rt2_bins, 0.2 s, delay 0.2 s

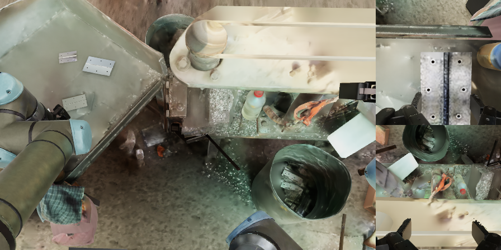R 371 -323 426, 45 0 -89, 1 100 0, 88. L 389 416 51, -1 0 -100, -79 61 0, 72. Camera 80 -1 990, 36 2 -93, 3 -100 -1

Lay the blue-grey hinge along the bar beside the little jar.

0 128 128 128 128 128 128 0 128 128 127 128 128 128 99
